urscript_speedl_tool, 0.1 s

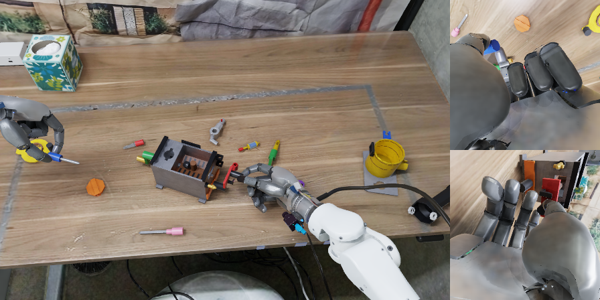R 39 790 440, -87 -11 48, 28 69 67, 12, tips -75 152 231, -75 175 228, -92 134 186, -105 129 162, -107 127 139. L -362 666 419, 15 88 -45, 14 43 89, 12, tips -67 150 216, -67 174 217, -36 153 135, -15 153 131, 1 157 123. Camera 876, 0 84 55, 100 0 0

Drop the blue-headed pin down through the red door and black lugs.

speedl(in_tool([-0.006, -0.002, 0.031, 0.00, 0.00, 0.00]), a=5) # right
rq_move(255) # right
set_thumb([0.000, 0.000, 0.000]) # right
set_index([0.000, 0.000, 0.000]) # right
set_middle([0.000, 0.000, 0.000]) # right
set_ring([0.000, 0.000, 0.000]) # right
set_little([0.000, 0.000, 0.000]) # right
speedl(in_tool([-0.005, 0.002, 0.010, 0.00, 0.00, 0.00]), a=5) # left
rq_move(255) # left
set_thumb([0.000, 0.000, 0.000]) # left
set_index([0.000, 0.000, 0.000]) # left
set_middle([0.000, 0.000, 0.000]) # left
set_ring([0.000, 0.000, 0.000]) # left
set_little([0.000, 0.000, 0.000]) # left
